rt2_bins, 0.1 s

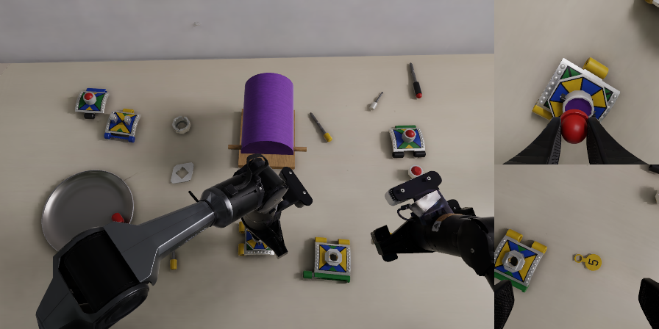R 219 -252 173, 35 13 -93, 36 -93 0, 99. L 246 -2 83, 0 1 -100, -87 -50 -1, 19. Camera 10 -1 872, 43 3 -90, 1 -100 -3

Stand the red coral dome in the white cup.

0 128 128 128 128 128 128 0 128 128 128 128 128 128 255
